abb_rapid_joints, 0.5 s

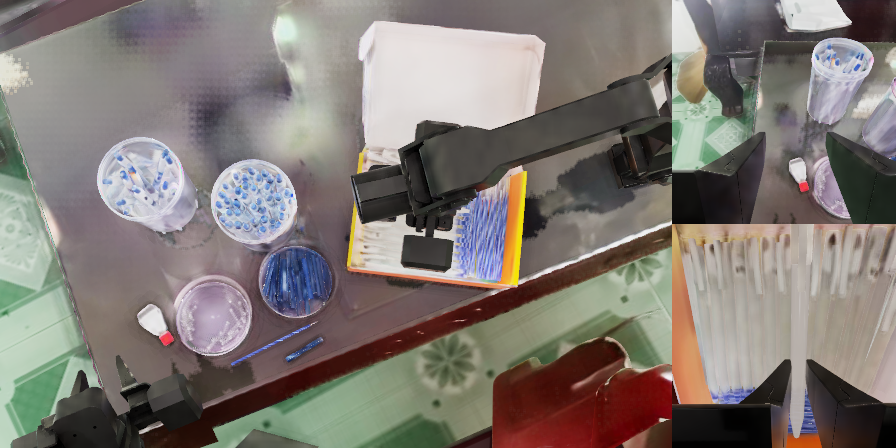R joints -1 102 74 -62 0 21, 156 -103 79, 0 0 -100, 64 -77 0, 7. L joints 54 44 50 -41 14 10, 257 320 248, 77 -30 -56, -36 -93 1, 39. Camera 106 112 1130, 11 -10 -99, -68 -73 0
T_ROB_R: MoveAbsJ [-0.6,101.9,73.9,-62.1,0.0,20.6], vmax, fine, tool0;
T_ROB_R: g_MoveTo 7.0;
T_ROB_L: MoveAbsJ [54.0,44.0,49.5,-41.0,14.4,9.6], vmax, fine, tool0;
T_ROB_L: g_MoveTo 39.1;

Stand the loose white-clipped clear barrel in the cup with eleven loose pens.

T_ROB_R: MoveAbsJ [-0.4,100.1,80.2,-70.1,0.0,20.9], vmax, fine, tool0;
T_ROB_R: g_MoveTo 0.0;
T_ROB_L: g_MoveTo 38.5;
